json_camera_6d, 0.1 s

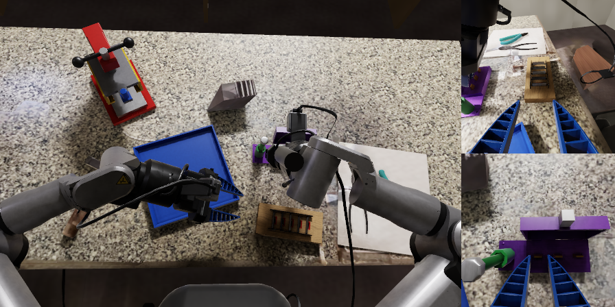R 143 -5 858, -4 -15 99, 100 5 5, 24. L 11 121 743, 86 31 40, -17 92 -35, 47. Camera 848, 6 -34 -94
{"right": {"position": [0.143, -0.005, 0.858], "rotation": [0.059, -0.987, -0.152, 0.997, 0.053, 0.048], "gripper": 0.024}, "left": {"position": [0.011, 0.121, 0.743], "rotation": [0.474, -0.234, -0.849, -0.172, 0.921, -0.350], "gripper": 0.047}}

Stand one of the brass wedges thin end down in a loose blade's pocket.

{"right": {"position": [0.143, -0.005, 0.858], "rotation": [0.060, -0.987, -0.150, 0.998, 0.054, 0.045], "gripper": 0.024}, "left": {"position": [0.011, 0.121, 0.743], "rotation": [0.473, -0.234, -0.849, -0.173, 0.921, -0.350], "gripper": 0.047}}
